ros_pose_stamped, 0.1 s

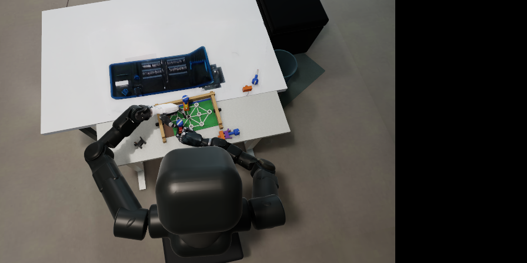R 414 60 44, 77 46 -45, -38 89 25, 16, tips -33 90 167, -36 132 177, -33 94 115, -52 95 113, -70 99 108. L 423 56 103, -53 -55 -65, 73 -68 -2, 50, tips 3 83 165, 5 153 179, 14 99 112, 32 102 111, 50 107 111. Camera 25 -5 1151, 31 -2 -95, -8 -100 -1
right_pose: {position: {x: 0.4138, y: 0.0602, z: 0.0439}, orientation: {x: -0.105, y: 0.844, z: 0.211, w: 0.482}}
right_gripper: {position: 0.0162}
right_thumb: {thumb_x: -0.0329, thumb_y: 0.0900, thumb_z: 0.1667}
right_index: {index_x: -0.0356, index_y: 0.1322, index_z: 0.1772}
right_middle: {middle_x: -0.0331, middle_y: 0.0936, middle_z: 0.1152}
right_ring: {ring_x: -0.0520, ring_y: 0.0949, ring_z: 0.1128}
right_little: {little_x: -0.0702, little_y: 0.0986, little_z: 0.1084}
left_pose: {position: {x: 0.4230, y: 0.0557, z: 0.1025}, orientation: {x: 0.830, y: 0.367, z: -0.389, w: 0.162}}
left_gripper: {position: 0.0504}
left_thumb: {thumb_x: 0.0030, thumb_y: 0.0835, thumb_z: 0.1655}
left_index: {index_x: 0.0050, index_y: 0.1528, index_z: 0.1786}
left_middle: {middle_x: 0.0136, middle_y: 0.0993, middle_z: 0.1115}
left_ring: {ring_x: 0.0321, ring_y: 0.1023, ring_z: 0.1108}
left_little: {little_x: 0.0495, little_y: 0.1071, little_z: 0.1105}

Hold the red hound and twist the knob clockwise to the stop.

right_pose: {position: {x: 0.4160, y: 0.0576, z: 0.0438}, orientation: {x: -0.103, y: 0.843, z: 0.210, w: 0.484}}
right_gripper: {position: 0.0000}
right_thumb: {thumb_x: -0.0329, thumb_y: 0.0898, thumb_z: 0.1667}
left_pose: {position: {x: 0.4213, y: 0.0595, z: 0.1046}, orientation: {x: 0.784, y: 0.456, z: -0.365, w: 0.210}}
left_gripper: {position: 0.0574}
left_thumb: {thumb_x: 0.0030, thumb_y: 0.0840, thumb_z: 0.1654}
left_index: {index_x: 0.0051, index_y: 0.1526, index_z: 0.1786}
